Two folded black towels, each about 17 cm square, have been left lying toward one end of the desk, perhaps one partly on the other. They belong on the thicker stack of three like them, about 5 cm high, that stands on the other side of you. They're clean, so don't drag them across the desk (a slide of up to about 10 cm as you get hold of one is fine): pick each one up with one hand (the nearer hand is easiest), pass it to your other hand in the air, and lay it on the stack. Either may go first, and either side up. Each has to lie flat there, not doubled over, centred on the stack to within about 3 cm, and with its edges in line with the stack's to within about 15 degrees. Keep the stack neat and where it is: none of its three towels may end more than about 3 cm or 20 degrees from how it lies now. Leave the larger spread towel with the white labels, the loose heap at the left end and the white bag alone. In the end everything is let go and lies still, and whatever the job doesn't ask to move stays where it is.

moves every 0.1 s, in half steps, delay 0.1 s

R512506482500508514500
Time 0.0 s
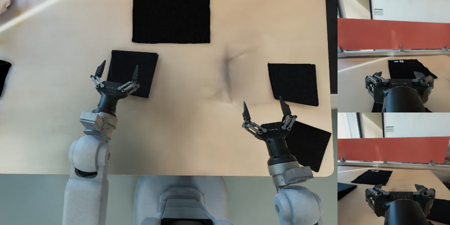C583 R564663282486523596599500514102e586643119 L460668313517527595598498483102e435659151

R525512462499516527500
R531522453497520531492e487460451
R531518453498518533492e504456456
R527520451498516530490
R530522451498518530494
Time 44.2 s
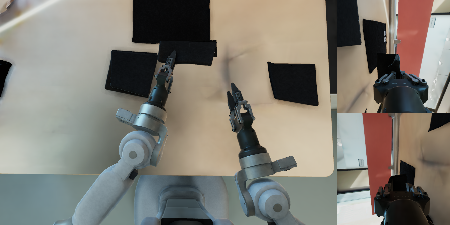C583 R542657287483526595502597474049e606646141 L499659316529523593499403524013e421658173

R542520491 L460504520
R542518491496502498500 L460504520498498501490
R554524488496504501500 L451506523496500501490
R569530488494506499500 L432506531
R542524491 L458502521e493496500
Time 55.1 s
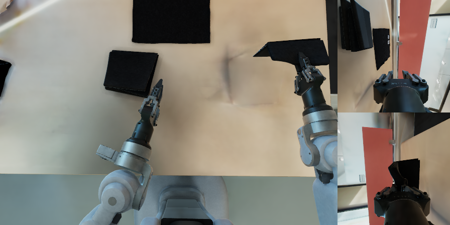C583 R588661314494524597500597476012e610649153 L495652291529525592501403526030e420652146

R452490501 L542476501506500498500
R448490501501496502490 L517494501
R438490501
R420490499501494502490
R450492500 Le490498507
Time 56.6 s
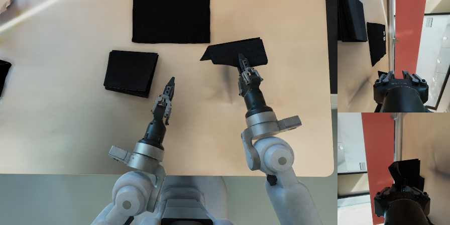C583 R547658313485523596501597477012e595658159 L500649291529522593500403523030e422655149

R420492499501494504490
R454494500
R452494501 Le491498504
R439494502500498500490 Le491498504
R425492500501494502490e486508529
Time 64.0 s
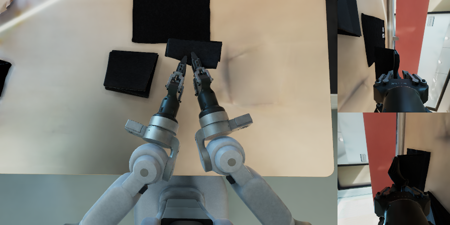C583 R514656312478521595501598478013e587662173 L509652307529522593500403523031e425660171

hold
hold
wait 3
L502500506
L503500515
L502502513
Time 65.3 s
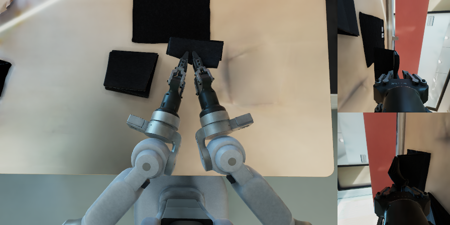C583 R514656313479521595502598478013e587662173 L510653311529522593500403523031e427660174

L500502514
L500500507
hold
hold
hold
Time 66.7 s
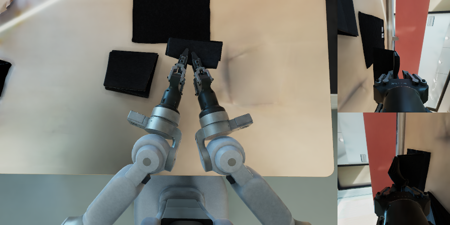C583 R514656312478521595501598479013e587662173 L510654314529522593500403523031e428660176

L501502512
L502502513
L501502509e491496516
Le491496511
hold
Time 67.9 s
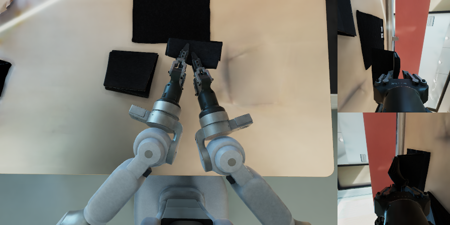C583 R514656312478521595501598478013e587662173 L510655317529522593500403523031e428660179

L500514500500500500482
L499514498500500500488
L497506499500500500484
L498502501500500500486e492498506
L500502500500500500489
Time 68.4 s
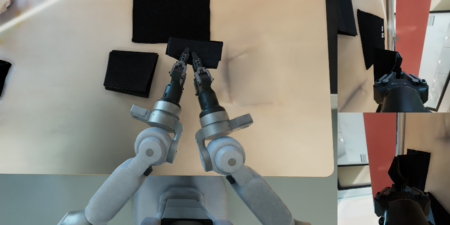C583 R514656312478521595501598478013e588662173 L511657317529522593500403523012e428660179

L500502500500500500490
L500502500498500501490
hold
hold
hold
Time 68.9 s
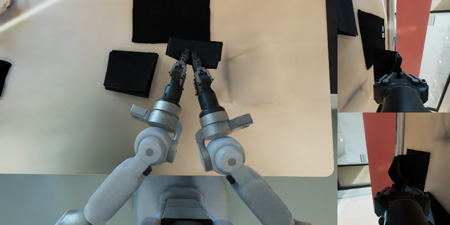C583 R514656312478522595501598478013e588662173 L511657317529522593500403523011e427660180

hold
hold
R498494501500500500514
R499492503
R499488503500500500513
R506488506500502500506
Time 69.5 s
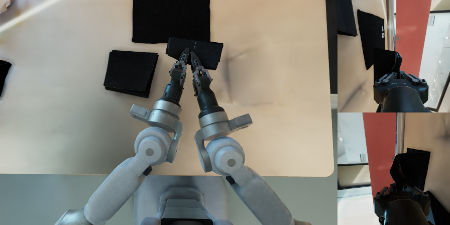C583 R513656312478522595502597478023e588661173 L511657317529522593500403523011e427660180

R511486488
R515484468
R519486456
R519488456
R533486452500502500515
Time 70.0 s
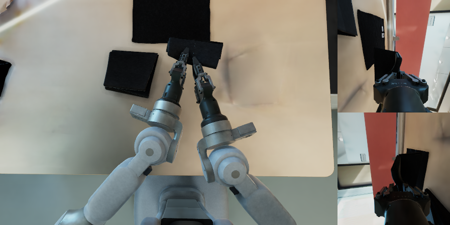C583 R515652304478522595501597478027e591660167 L511657317529522593500403523011e427660180

R545484448500502500515
R538486467502502499511e514486445
R546490486502502499507e509488453 L472504512
R562494492501502502505 L445510522498498501490
R576494495 L428512529497496502490
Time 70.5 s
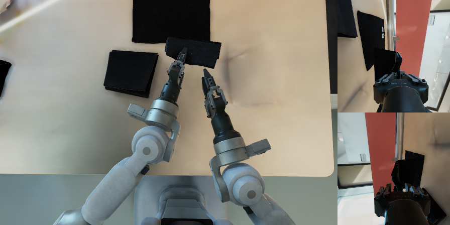C583 R524651295477522595501597477045e597656156 L505657320528523593501403523011e425659180

R554496498 L456510517
R551494497501504497505 L455510518496498501490
R559492494 L448512523496498501490
R570492494 L429512531497496502490
R549494498 L456508520
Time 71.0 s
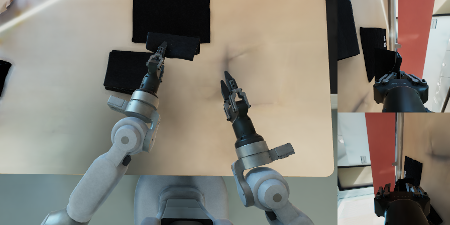C583 R538650293477523595501597477049e605651150 L491660325527526593502404526011e418657180

R526496502 L454506521497498502490
R509496503e493502493 L446510524
R508496504e494502494 L429510531497496502490e486494500
R508496504 L453510520e499500498
R508496504 L457510519
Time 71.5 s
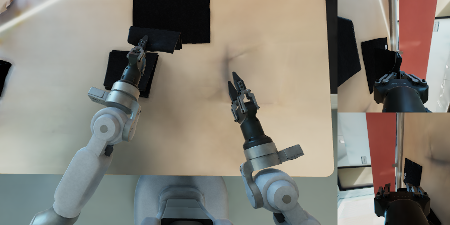C583 R540650293477522595501597477049e607649147 L478661331524528593504404528011e413654181

R508496504 L445514522496498501490
R508496504 L426516530494496502490
R504498502 L451506523
L455516518498498501490
L456524517496498501490
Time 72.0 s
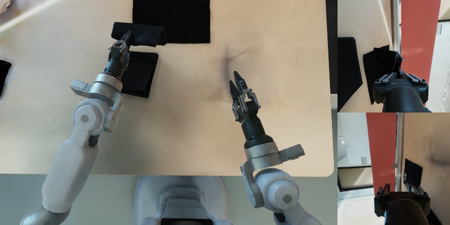C583 R541650293478522595502597478049e607649147 L466665336523531592505405531011e410652182

L452526518
L468514514
L484520506497498499490
L494524502
L497524499497500499490
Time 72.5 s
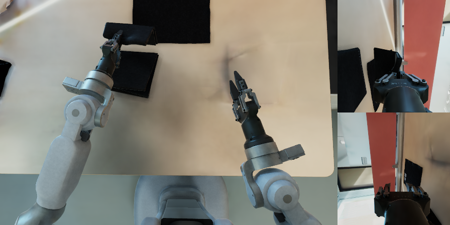C583 R541650293478522595502597478049e607649147 L458670338521533592505406533011e409652182

L499522498
L499518498497500499490e512508497
L499518498e512508497
L499518498
L497516499497500499490
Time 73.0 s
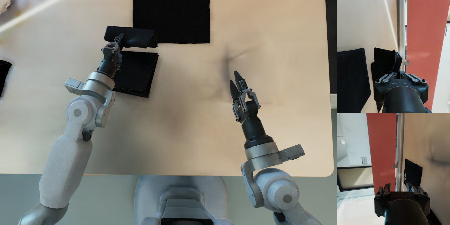C583 R541650293478522595502597478049e607649147 L458674338522535591505406535011e410652182

L500512500
L501504502
hold
hold
hold
L501526487487500502490
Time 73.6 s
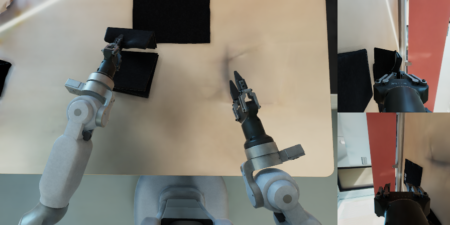C583 R541650293478522595502597478049e607649147 L458676338521536591505407536011e410652181

L499552474473500503490
L493532454478500503490
L490506439487500502490
L492500433490500499490
L495500438490500499490
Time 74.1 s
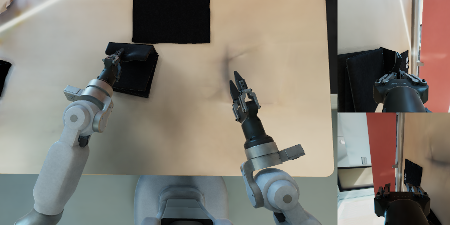C583 R541650293478522595502597478049e607649147 L456684325521552583507415552011e406650177

L496498462
L499502469498500501490e501500473
L495508465496500501490e502500470
L495512465
L497502481
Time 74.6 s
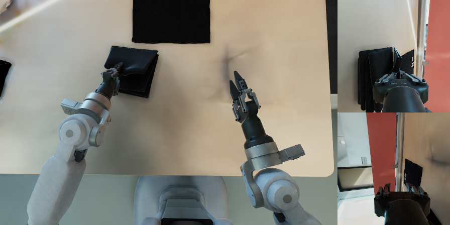C583 R541650293478522595502597478049e607649147 L455686316520556580507417556011e404649169

L496504483497500502490
L496504483
L497504485
L497506485497500499490
L494504487
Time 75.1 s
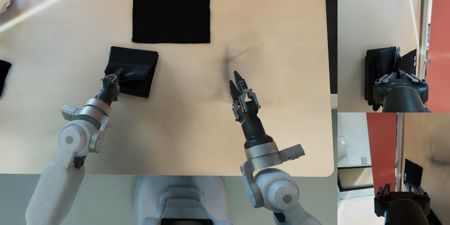C583 R541650293478522595502597478049e607649147 L455688311520558579508419558011e403648166

L494504487
L497506485
L499502491
L501500497498500501519
L500498500498500501519
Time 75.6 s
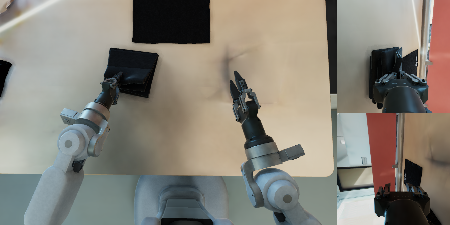C583 R541650293478522595502597478049e607649147 L454689309520559578508419559013e403647164

L498496501500500500515
hold
hold
hold
hold
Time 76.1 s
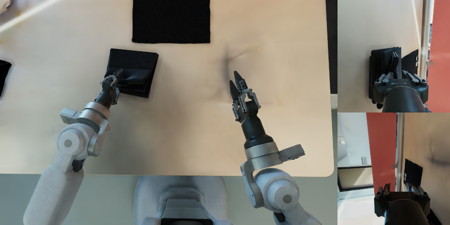C583 R541650293478522595502597478049e607649147 L454688309520559578508419559028e402646163

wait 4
L493490476
L488480450
L487474441
L488470443
L490468442
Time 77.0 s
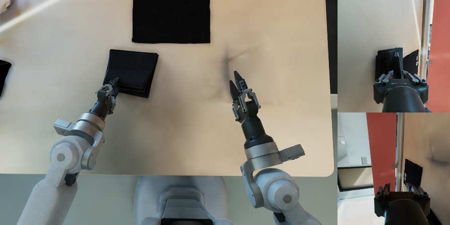C583 R541650293478522595502597478049e607649147 L451684298520559578508420559028e399642154

L493468447
L496476462
L499464452502500499522e502476448
L499448433500500500522e504464430
L504462456500500500515
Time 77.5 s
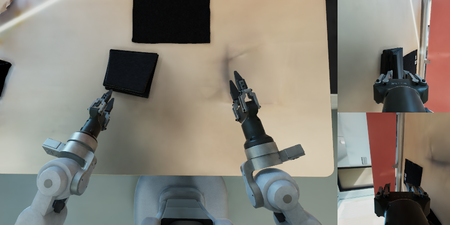C583 R541650293478522595502597478049e607649147 L449676284520559578508420559047e397635142

L507482488
hold
hold
hold
hold
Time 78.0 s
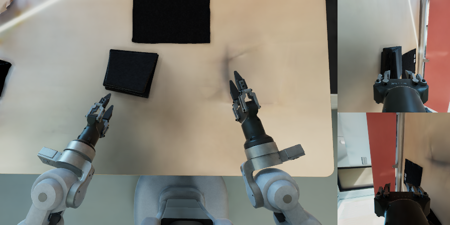C583 R541650293478522595502597478049e607649147 L450674282520559578508419559050e397632138

hold
hold
hold
hold
hold
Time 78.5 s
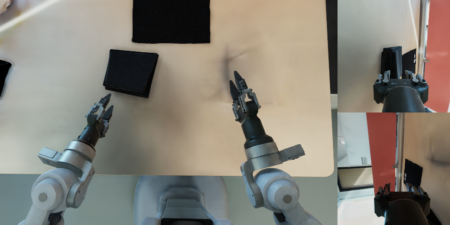C583 R541650293478522595502597478049e607649147 L450674282520559578507419559050e397632138

hold
hold
hold
hold
hold
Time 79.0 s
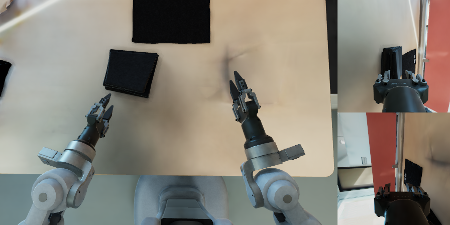C583 R541650293478522595502597478049e607649147 L450674282520559578508419559050e397632138

done
